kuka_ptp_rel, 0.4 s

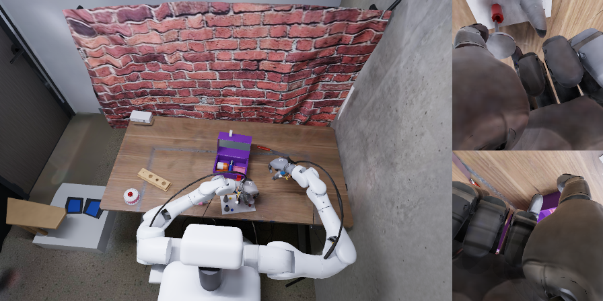R joints -51 -67 -6 -111 -19 14 42, 522 -265 177, 0 0 -100, -98 -22 -1, 26, tips -60 -146 233, -56 -179 233, -28 -144 134, -8 -148 132, 10 -153 129. L joints 27 23 56 -107 50 -7 -46, 401 -154 77, -7 4 -100, 73 -68 -8, 34, tips -68 144 219, -69 190 220, -32 146 135, -10 144 129, 6 152 117. Camera -191 -40 1440, 56 3 -83, 8 -100 2

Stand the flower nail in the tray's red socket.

R: GRIP(29.3)
R: SET_index({index_x -0.3, index_y -0.9, index_z 0.3})
L: PTP_REL {A1 0.20, A2 -0.04, A3 0.44, A4 1.27, A5 0.49, A6 -0.52, A7 1.34}
L: GRIP(0.0)
